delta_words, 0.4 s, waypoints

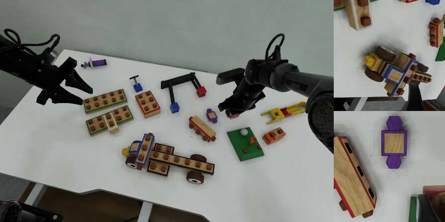R 217 552 385, -6 99 15, 95 0 33, 30. L -219 417 344, 64 76 6, 71 -62 33, 38. Camera 643, 0 82 57, 100 0 0

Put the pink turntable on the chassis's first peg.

R left 23 up 19 near 41 tipaway 1 ccw 14 close 30 L tipaway 0 close 1
